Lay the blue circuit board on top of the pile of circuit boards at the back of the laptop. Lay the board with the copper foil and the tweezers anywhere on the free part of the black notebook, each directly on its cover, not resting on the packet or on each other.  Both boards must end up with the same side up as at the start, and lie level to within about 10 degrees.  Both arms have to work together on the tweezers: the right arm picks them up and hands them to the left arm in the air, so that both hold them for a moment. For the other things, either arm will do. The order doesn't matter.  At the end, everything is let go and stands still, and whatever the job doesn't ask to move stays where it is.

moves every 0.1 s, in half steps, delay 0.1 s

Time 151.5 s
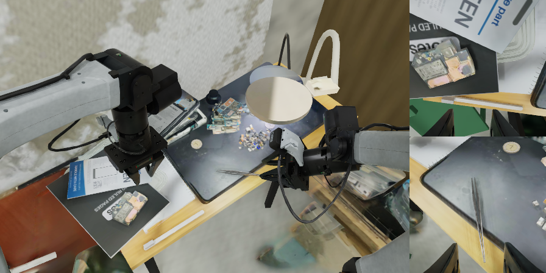C552 R538653345421558520521496598038 L473639331497599487576511564031

L513468513513496487500
L509472511511496491500
L508482508506498494500
L506490508
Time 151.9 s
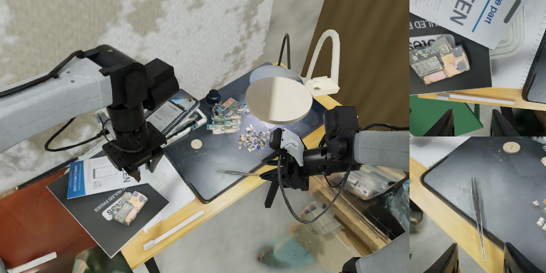C552 R538653345421558520521496598038 L474636332500600490576506565031

L506492508
L506492508
L504496506
hold
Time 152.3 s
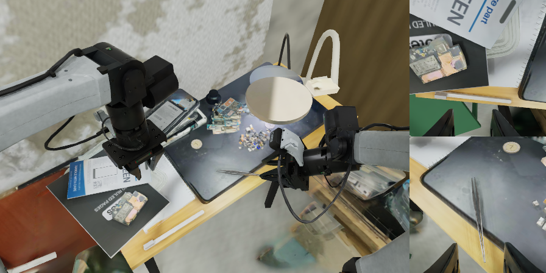C552 R538653345421558520521496598038 L475635333501600491576505565031

hold
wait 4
R484510497502502500500
R470518496502504500500
R472518492496506500500
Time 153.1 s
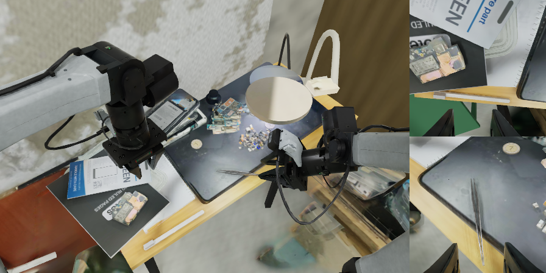C552 R535655345421557521520492598038 L475635333502600492576504565031

R482520497492508500500
R490520505496508500500
R492522508496506500500
R494524504494504500500
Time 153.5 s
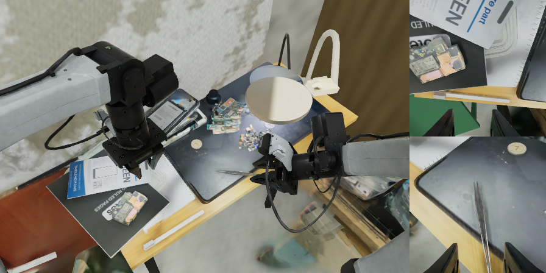C552 R532658345421558522523494597038 L475635333502600492576504565031

R498514502
R498512504
R498512508
R498516508
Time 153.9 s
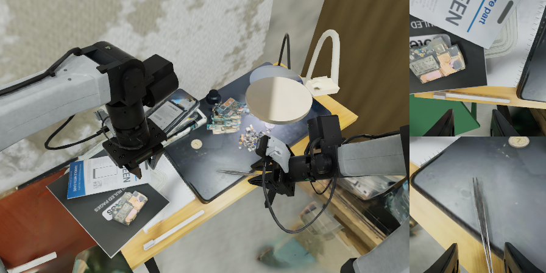C552 R532661346422558521523496597038 L475635333502600492576504565031

R498516508
R498508506
R500506504
R500504502
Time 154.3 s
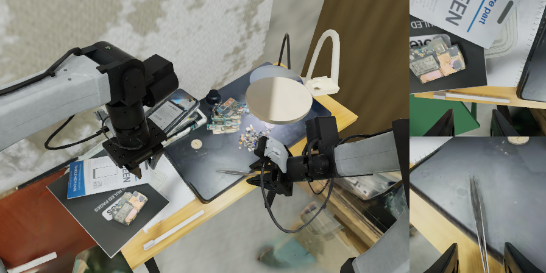C552 R531661347422558522523495597038 L475635333502600492576504565031

R500504502
R500506502
R500506502
R500504500
R502504500
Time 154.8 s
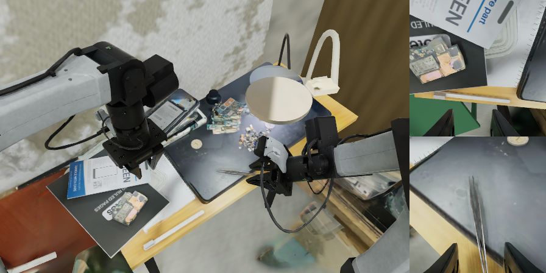C552 R531661347421558522523495597038 L475635333501600492576504565031

R502504500
R502504500500502498463
R502504500500502498463
R502504496498500500487
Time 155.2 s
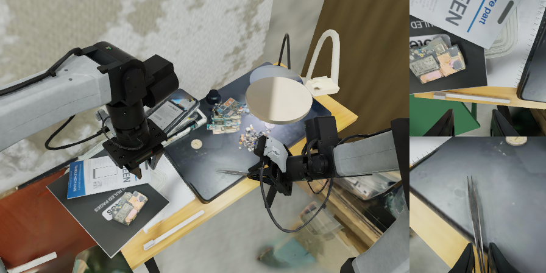C552 R531662347422558522524495597007 L475635333501600492576504565031

R502504496498500500494
R502504496500500500494
R502504496500500500494
R500492496
